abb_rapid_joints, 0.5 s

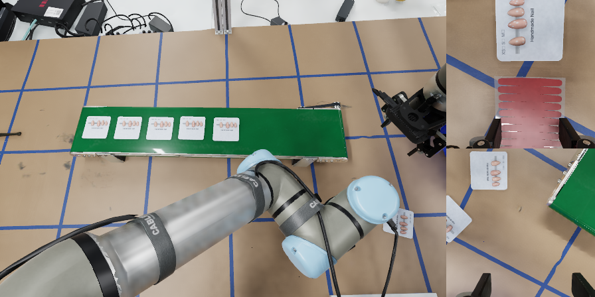R joints 70 -92 116 -115 -90 -140, 464 -413 169, -1 1 -100, 88 48 0, 83. L joints -144 -124 -91 -56 92 7, 281 -234 40, 0 0 -100, -88 -48 0, 60. Camera 173 -22 811, 41 4 -91, -2 -100 -5
T_ROB_R: MoveAbsJ [69.6,-91.7,116.2,-115.4,-89.9,-139.5], vmax, fine, tool0;
T_ROB_R: g_MoveTo 82.5;
T_ROB_L: MoveAbsJ [-144.0,-124.2,-90.6,-55.9,91.7,7.1], vmax, fine, tool0;
T_ROB_L: g_MoveTo 59.5;

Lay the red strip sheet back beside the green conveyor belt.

T_ROB_R: g_MoveTo 82.7;
T_ROB_L: MoveAbsJ [-135.3,-118.8,-98.1,-53.8,91.5,3.1], vmax, fine, tool0;
T_ROB_L: g_MoveTo 49.0;
